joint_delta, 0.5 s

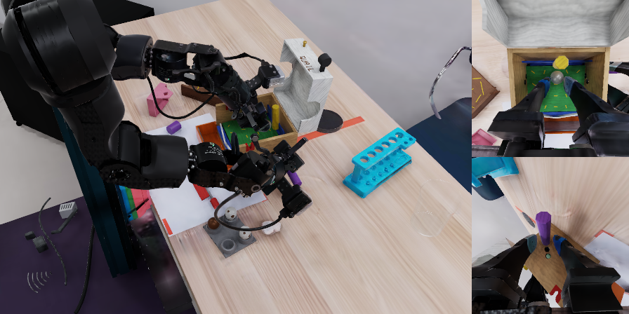R joints 11 -6 20 59 72 -22 -38, 356 -94 49, 65 42 -63, -72 7 -69, 29. L joints -19 1 36 69 -13 27 51, 351 6 83, 53 -9 -84, -14 -99 2, 23. Camera -18 -644 771, 29 62 -73, 91 -43 0

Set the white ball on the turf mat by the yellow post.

R500500500500500500500501 L483495525470462513473515
